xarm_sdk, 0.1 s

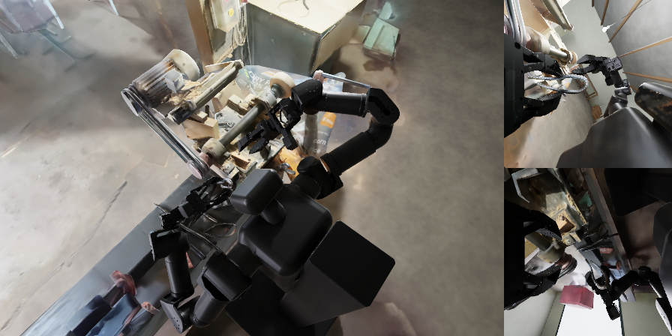R 293 -176 430, 34 65 -68, 24 64 73, 66. L 259 -33 403, -23 -97 -6, -85 23 -47, 40. Camera -164 311 1467, 32 -38 -87, -76 -65 0
right.set_servo_cartesian([292.6, -176.0, 430.3, 133.1, 3.3, 155.8])
right.set_gripper_position(590)
left.set_servo_cartesian([258.9, -33.4, 402.9, -97.7, -61.4, 173.5])
left.set_gripper_position(364)

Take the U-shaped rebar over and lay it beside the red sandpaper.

right.set_servo_cartesian([293.0, -176.4, 430.3, 133.1, 3.3, 155.7])
right.set_gripper_position(593)
left.set_servo_cartesian([269.8, -23.8, 373.4, -107.7, -57.2, 183.6])
left.set_gripper_position(0)
